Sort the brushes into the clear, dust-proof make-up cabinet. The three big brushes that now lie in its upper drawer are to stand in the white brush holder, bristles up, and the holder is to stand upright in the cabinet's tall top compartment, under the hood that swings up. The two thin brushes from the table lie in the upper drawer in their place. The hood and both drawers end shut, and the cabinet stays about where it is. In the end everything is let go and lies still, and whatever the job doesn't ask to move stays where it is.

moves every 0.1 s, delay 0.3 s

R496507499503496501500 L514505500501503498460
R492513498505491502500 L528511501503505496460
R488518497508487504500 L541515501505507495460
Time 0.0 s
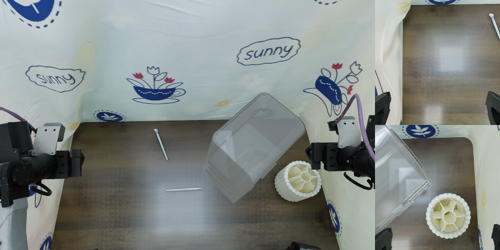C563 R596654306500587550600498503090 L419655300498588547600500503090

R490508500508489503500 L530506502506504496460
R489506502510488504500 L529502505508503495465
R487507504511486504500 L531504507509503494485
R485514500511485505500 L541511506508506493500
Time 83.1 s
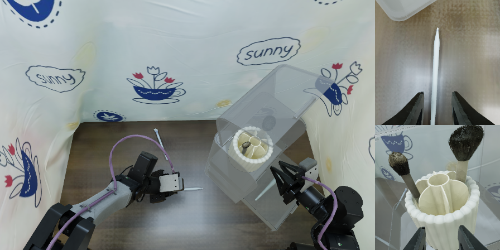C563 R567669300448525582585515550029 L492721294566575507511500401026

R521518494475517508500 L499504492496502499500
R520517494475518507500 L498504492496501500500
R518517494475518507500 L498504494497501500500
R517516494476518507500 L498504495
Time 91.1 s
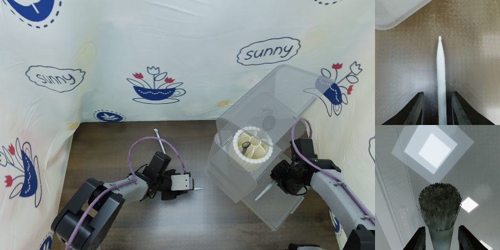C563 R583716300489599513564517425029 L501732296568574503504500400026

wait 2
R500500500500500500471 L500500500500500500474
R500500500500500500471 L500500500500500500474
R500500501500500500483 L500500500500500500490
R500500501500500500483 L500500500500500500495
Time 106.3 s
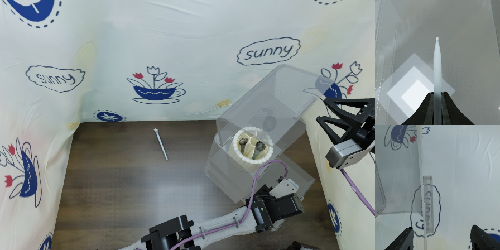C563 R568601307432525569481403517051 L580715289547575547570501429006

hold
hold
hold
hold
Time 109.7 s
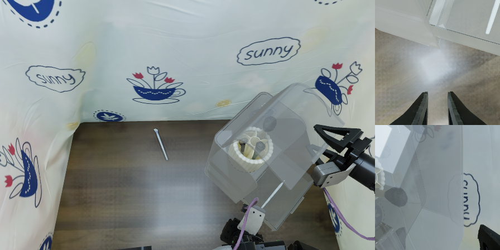C563 R574626303439529574489405528068 L542702265514584553590511458018

R507508495501506509513 L469485524504491497500
R507509497501506510513 L468487524504491497500
R508514497499508512507 L460489528503490498500
R506507498500505510500 L466488524503491498500
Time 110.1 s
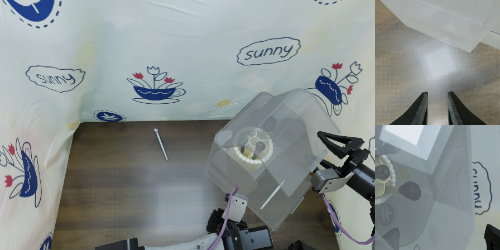C563 R577633301443527578498405532079 L531703272507584553594513468018

R506507499500506510500 L468489525504492497500
R507509500501507511500 L469491524504492497500
R508516500500508513500 L463495527504491498500
R507509500501507510500 L470492524504493498500
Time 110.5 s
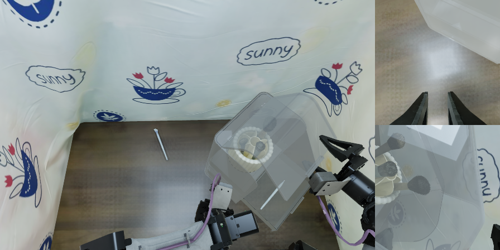C563 R580639300447525581510407535089 L521703280501584554596513477018

R507508502501507510500 L471493525504493498507
R507510502502508510500 L472494527505493498507
R508518503500509512500 L467497531505492498505
R507512503501508510500 L472496525505493498500
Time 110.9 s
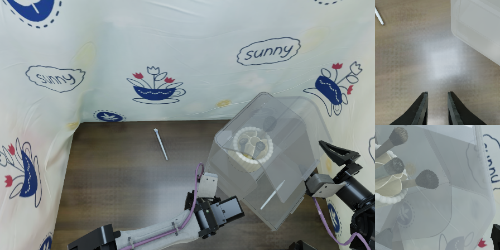C563 R581646300451522584523410537089 L512705287497584554598512487019

R507509504502508510500 L475496526505494498500
R506510505503509510500 L477497528506494498500
R506516506502510512500 L473500533507492498500
R506509505503508509500 L476498527506493498500
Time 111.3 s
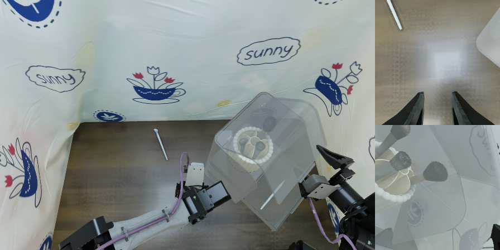C563 R582653300454520587535415538089 L503707295492584554599512497025

R505508506503508509500 L478500527507494499500
R504508507504509510500 L480502530507493499500
R503514508503509512500 L476507535508492499500
R503507507504508509500 L479507529507493500500
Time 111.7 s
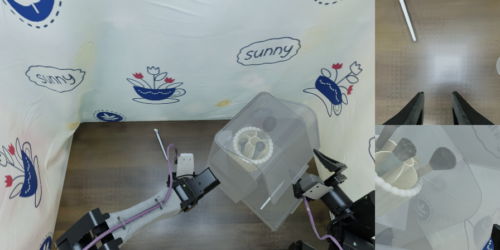C563 R583661301459518589548421538089 L496710304489583555599509506025

R503503507505508509500 L479511528506493502500
R502502507506508509500 L480512530507493502500
R501505508506508510500 L478514536507491501500
R502499507506506508500 L480509530507492501500
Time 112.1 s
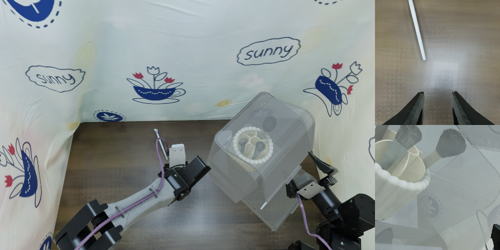C563 R583670302463517591559428538089 L491712313487581558599505515025

R502497506505506506500 L481507531507492501500
R501497506503506505500 L483505532508493500500
R500499506502505504500 L483506534508492500500
R500498506503505504500 L482504532508492500500
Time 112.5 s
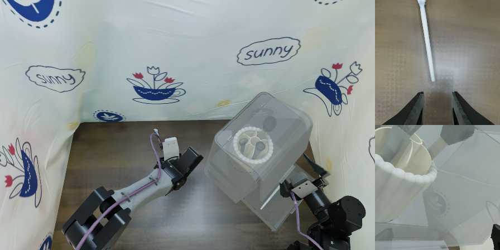C563 R582676304466516593567435536089 L485718322482579558597504524025

R499500505502504503500 L489498522507495501500
R498502504500504502500 L495493513506498501500
R498502504499504502500 L498491507505499502500
R498502503499503502500 L497492505504500502500
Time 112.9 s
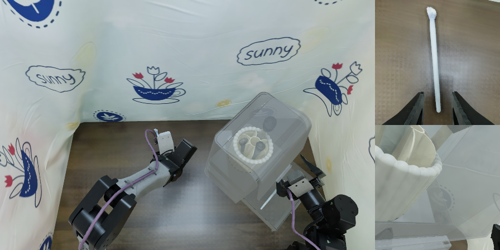C563 R581681305469519593571440536089 L480723330479578559595502532025

R498501502500502502500 L496493504504500503500
R499501500500502501500 L496494503503500503500
R499501499500502501500 L496495502503499503500
R499502498500501500500 L497496501
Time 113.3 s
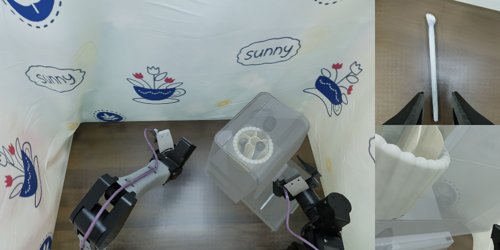C563 R580684305471524593572442537089 L481722332479576561595500533025

R498502498500501500500 L498497500
R499499498 L499498499
R499498499
hold
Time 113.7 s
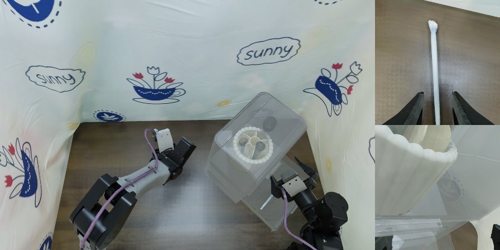C563 R579687305472527592573444539089 L480721333477574563594502533025

hold
hold
L499501501
L499503503500499499500
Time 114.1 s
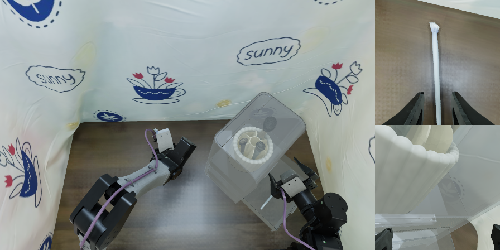C563 R579686304471527592572443539089 L479721333476574563594502534025

L498506505500498499500
R501498501 L498508506499497499500
R501497501 L498510508499496499500
R500497501 L498512509499496500500
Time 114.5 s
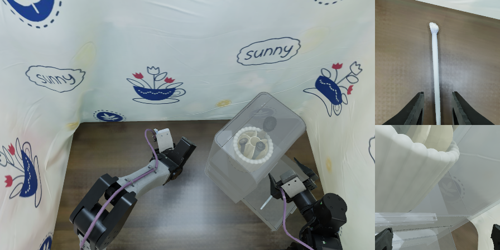C563 R579687304472527592573444539089 L480721333476574563594502534025

R500497501 L498511508499496500500
R500498501 L497511507499497500500
L496511507499497499500
L496512508
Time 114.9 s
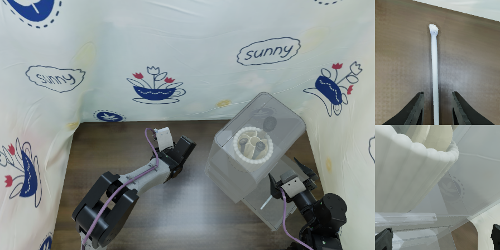C563 R579687304472526592573444538089 L479722335475574563594502535025

L497512509
L498512509
L499512510
L500512510
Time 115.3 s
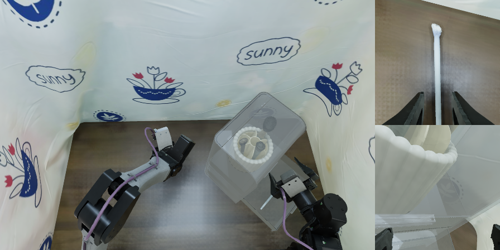C563 R579686304472526593573443538089 L478724336474574562593502537025

L500513510
L500513509
L500513509
L501512508
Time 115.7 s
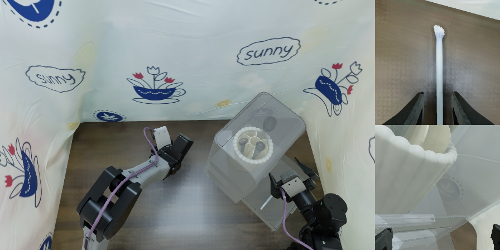C563 R579686304472526593573443538089 L477726338473574562592502538025

L501512508
L501513508
L501513507
L502511505
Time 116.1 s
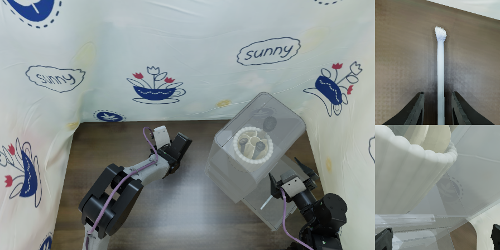C563 R579686304472526593573443538089 L476728340473573562592502539025

L503509504
L504508503
L504508503
L504508503
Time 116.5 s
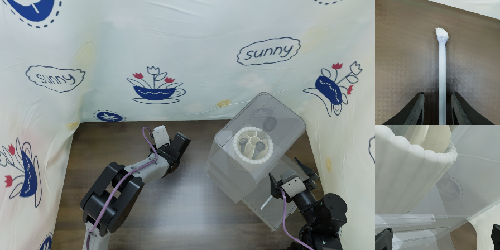C563 R579686304472526593573443538089 L475730341472573562592502539025

L503507502
L501505501
L500502500
hold
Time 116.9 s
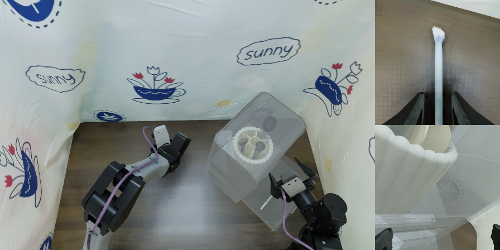C563 R579686304472526593573443538089 L476731341473574562592501538025

hold
hold
L500500500500500501475
L500500500500500501475
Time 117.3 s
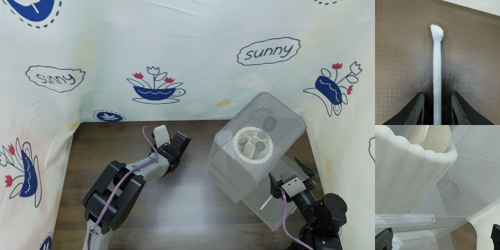C563 R579686304472526593573443538089 L476732341474575561593501538025

L500500499500500501490
L500500499500500501495
L499500499500500501495
L499500499500500501495
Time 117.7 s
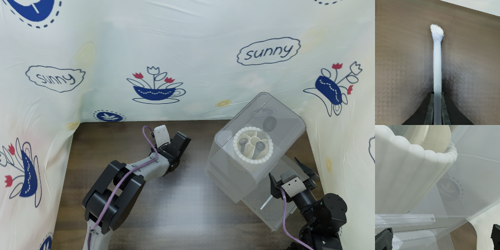C563 R579686304472526593573443538089 L476732342474574562593501538006

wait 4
R506499494497500499500 L500485497
R513498488494500498500 L501471495500501501495
R515497485492500498500 L501462495
R512496488488500497500 L507458484501505501495
R504500490484497497500 L516458475502510502495
R503504492480498496500 L521463465501513503495
